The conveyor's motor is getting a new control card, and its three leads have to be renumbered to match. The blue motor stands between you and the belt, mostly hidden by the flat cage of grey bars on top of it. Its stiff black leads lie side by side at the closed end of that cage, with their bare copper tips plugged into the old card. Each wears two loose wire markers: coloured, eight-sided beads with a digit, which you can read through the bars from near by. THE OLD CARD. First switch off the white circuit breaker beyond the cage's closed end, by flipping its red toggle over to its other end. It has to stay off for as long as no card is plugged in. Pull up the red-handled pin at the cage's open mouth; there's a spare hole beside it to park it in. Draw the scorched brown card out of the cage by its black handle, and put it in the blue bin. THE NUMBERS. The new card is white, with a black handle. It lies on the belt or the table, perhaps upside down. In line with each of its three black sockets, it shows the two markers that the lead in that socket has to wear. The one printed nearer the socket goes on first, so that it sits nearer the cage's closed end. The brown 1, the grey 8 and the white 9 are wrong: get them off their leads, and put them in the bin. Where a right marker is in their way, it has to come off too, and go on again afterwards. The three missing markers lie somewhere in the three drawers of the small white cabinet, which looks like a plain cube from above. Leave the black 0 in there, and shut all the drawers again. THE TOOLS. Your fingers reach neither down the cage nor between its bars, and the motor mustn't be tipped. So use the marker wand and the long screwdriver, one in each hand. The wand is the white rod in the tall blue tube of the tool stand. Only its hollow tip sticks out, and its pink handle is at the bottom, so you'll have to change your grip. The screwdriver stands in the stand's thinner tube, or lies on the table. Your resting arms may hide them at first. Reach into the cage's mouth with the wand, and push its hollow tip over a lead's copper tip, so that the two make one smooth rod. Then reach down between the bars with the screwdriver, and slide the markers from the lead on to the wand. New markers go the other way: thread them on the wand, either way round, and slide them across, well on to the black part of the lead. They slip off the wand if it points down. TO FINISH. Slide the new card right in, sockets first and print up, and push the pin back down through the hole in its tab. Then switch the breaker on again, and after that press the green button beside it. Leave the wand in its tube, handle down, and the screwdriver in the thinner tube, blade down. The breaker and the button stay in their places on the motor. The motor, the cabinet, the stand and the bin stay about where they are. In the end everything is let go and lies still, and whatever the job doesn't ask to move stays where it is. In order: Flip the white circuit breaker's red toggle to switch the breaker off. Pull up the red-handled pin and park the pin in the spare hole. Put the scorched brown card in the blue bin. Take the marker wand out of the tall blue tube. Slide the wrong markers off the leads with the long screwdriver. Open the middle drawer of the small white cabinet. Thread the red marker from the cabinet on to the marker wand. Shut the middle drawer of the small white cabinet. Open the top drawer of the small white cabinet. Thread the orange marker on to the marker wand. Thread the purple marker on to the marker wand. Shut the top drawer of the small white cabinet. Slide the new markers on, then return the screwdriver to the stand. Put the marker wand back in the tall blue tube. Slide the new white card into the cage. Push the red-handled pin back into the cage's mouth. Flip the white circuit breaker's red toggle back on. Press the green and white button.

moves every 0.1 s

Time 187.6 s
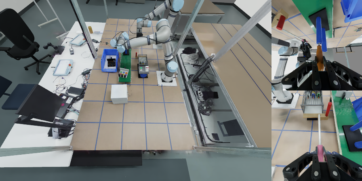C561 R522727569502589454400500496020 L474684541531542585406500535025

L500448500
L500440500
L500436500
L500433500
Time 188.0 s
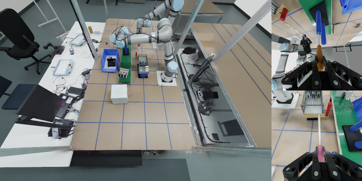C561 R522727569502589454400500496020 L474671541531542585406500535025

L500432500
L501432500
L501432500
L501432500
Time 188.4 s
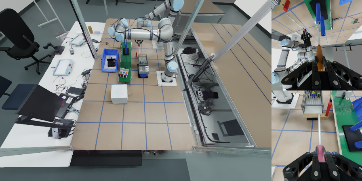C561 R522727569502589454400500496020 L474655541531542585406500535025

L501448500
L501464500
L500480500
L500491500
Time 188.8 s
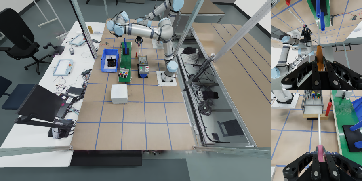C561 R522727569502589454400500496020 L474644541531542585406500535025

L499498500
L499503500
L499505500
L499505500
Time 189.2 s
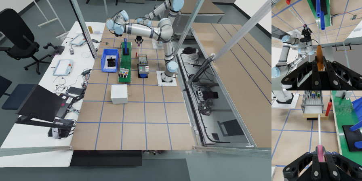C561 R522727569502589454400500496020 L474643541531542585406500535025

L500504500
L500504500
L500502500
hold
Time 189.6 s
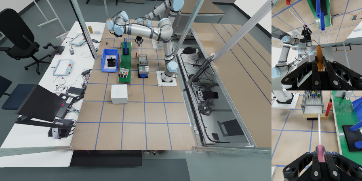C561 R522727569502589454400500496020 L474644541531542585406500535025

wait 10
L503503490499501500490
L511511464497502501490
L526521426494503502490
L548531387493506502490
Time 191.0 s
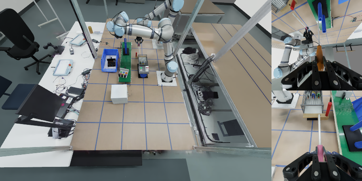C561 R522727569502589454400500496020 L476646533532544584407500536025

L544527401494505501490
L567529383495508500490
L554521414497507500490
L576522400499509499490
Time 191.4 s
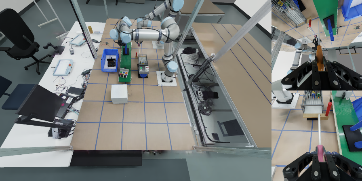C561 R522727569502589454400500496021 L489653507536548580409501541025

L595519395502511499490
L581515416502510499490
L591512418505511498490
L588508432507510498490
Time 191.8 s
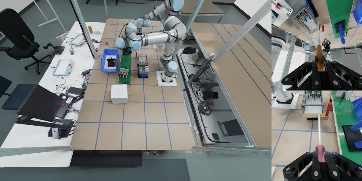C561 R522727569502589454400500496021 L509657485544547577413502549025

L576505446507509498490
L555503463506506499490
L535501478504504499490
L519501489
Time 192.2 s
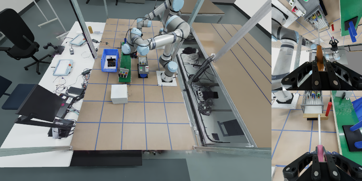C561 R522727569502589454400500496021 L524658475549543576416500554025

L509500495
L504500498
L502500499
hold
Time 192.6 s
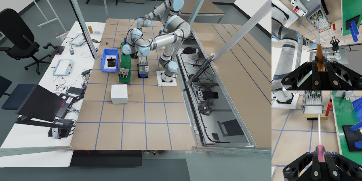C561 R522727569502589454400500496021 L526658474549542576416500554025

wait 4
R500502495 L499503500
R501503489 L499506500
R501504484 L499509500
R501505480 L499511500
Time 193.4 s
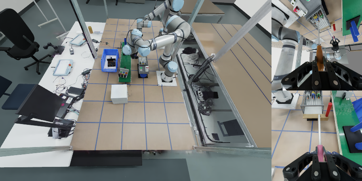C561 R522727567502589454400500496021 L526659474549542576416500554025

R501505478 L499512500
R501504478 L499513500
R501503478 L499513500
R500502478 L499514501
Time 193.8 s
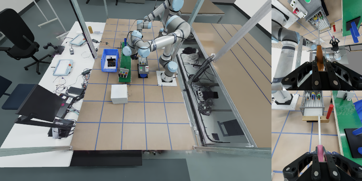C561 R523728562502589454400501496021 L526661474549542576416500554025

R500501478 L499514501500499500490
R500500478 L499514501
R500499478 L499514501
R500499478501500501490 L499513500
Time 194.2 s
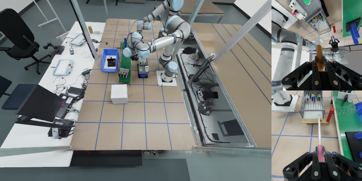C561 R523729557502589454400501496021 L526665474549542576416500554025

R500499478 L499513500
R500499478 L499513500
R500500478 L499513500
R500500478 L498513500
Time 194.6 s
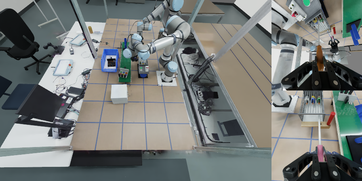C561 R523728551502589454400500496021 L526667474549542577416500554025

R500500478 L498510500
R500500479 L499508500
R500499484 L499505500
R500499485 L499503500
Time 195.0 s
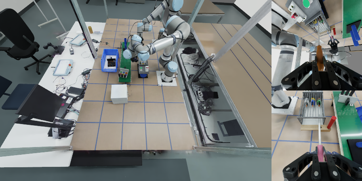C561 R523728546502589455400500496021 L526669474548542577416500554025

R500499486 L499502500
R499500487
R499500487
R499500487
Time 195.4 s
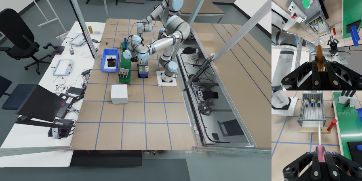C561 R523728543502589455400500496021 L525670474549542577416500554025

R499500488
R500500489
R500499490
R500499491
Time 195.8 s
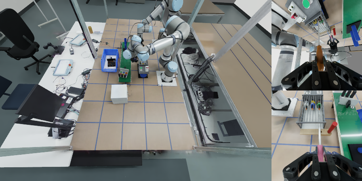C561 R524728540502589455400500496021 L525670474549542577416500554025

R499499492
R499500493
R499500493
R499500494
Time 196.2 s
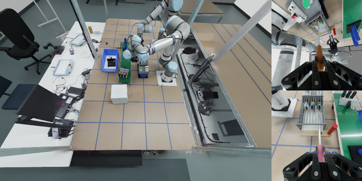C561 R524728539502589455400500496021 L525670474549542577416500554025

R499500495
R499500496
R499500496
R499500496
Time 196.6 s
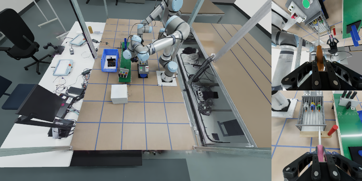C561 R524728537502589455400500496021 L525670474549542577416500554025

R499500496
R499500496
R499500496
R499499496
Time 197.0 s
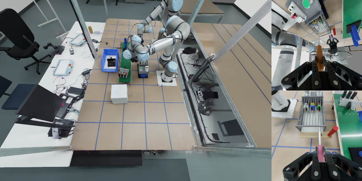C561 R524728536502589455400500496021 L525670474549542577416500554025

R499499496
R500499496
R500500496
R499500496
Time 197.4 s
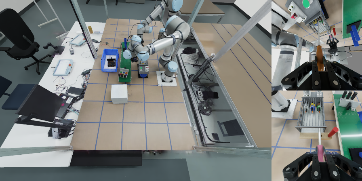C561 R524728535502589455400500496021 L525670474549542577416500554025

R499500497
hold
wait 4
L500503499501500500490
R500500499 L500505499
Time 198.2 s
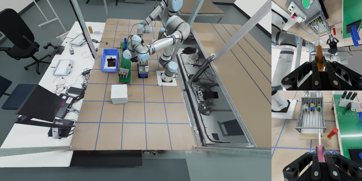C561 R523728535502589455400500496021 L525670474549542577416500554025

R500500498 L500508499
R501500497 L500510499
R501500498 L500509499
R501500497 L500509499
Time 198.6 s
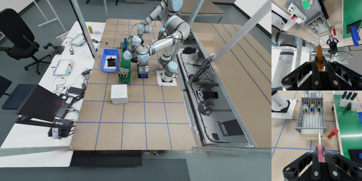C561 R524728534502589455400500496021 L525671474548542577416499554025

R501500496 L500509499
R500500496 L500509500
R500500496 L499509500
R500500496 L499509500
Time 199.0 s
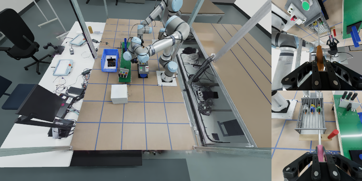C561 R524728533502589455400500496021 L526673474548542577416499554025

R500500496 L499508500
R500500496 L499507500
R500500496 L500507500
R501500496 L500506500
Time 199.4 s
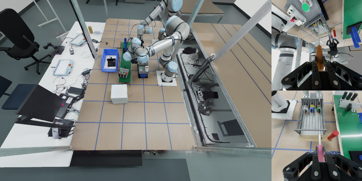C561 R524728532502589455400500496021 L525674474548542577416499554025

R501500497 L500506500
R501500497 L500506500
R500500497 L500506500
R500500497 L500505500
